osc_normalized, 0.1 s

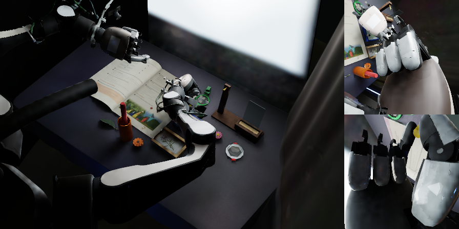R 558 -6 34, 4 -8 -100, -86 -50 1, 10, tips 22 85 72, 24 51 78, 9 71 10, 26 66 -2, 39 65 -17. L 496 191 262, 34 -11 -93, 1 -99 12, 88, tips 33 -121 79, 29 -6 84, 25 -66 19, 40 -65 2, 52 -63 -12. Camera -208 -462 1119, 51 36 -79, 58 -82 0

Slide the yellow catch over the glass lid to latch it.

[-0.016, 0.004, 0.003, 0.000, 0.000, 0.000, 1.00, 0.000, 0.000, 0.000, 0.000, 0.000, 0.000, 0.000, 0.000, 0.000, 0.000, 0.000, 0.000, 0.000, 0.000, 0.000, 0.000, 0.000, 0.000, 0.000, 0.000, 0.000, -0.97, 0.000, 0.000, 0.000, 0.000, 0.000, 0.000, 0.000, 0.000, 0.000, 0.000, 0.000, 0.000, 0.000, 0.000, 0.000]
